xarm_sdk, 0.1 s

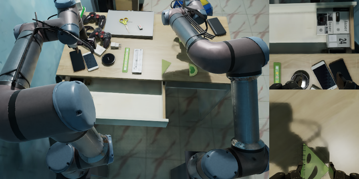R 815 -248 35, -1 0 -100, 60 80 -1, 53. L 520 300 213, 0 0 -100, 3 100 0, 72. Camera -84 -6 997, 45 4 -89, 5 -100 -2
right.set_servo_cartesian([815.0, -247.7, 34.7, -179.7, -0.1, 142.8])
right.set_gripper_position(512)
left.set_servo_cartesian([519.9, 299.8, 213.2, 180.0, 0.3, 178.4])
left.set_gripper_position(695)

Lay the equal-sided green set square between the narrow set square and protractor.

right.set_servo_cartesian([815.0, -247.7, 50.1, -179.8, 0.0, 142.8])
right.set_gripper_position(124)
left.set_servo_cartesian([519.7, 299.7, 213.0, 180.0, 0.2, 178.4])
left.set_gripper_position(703)
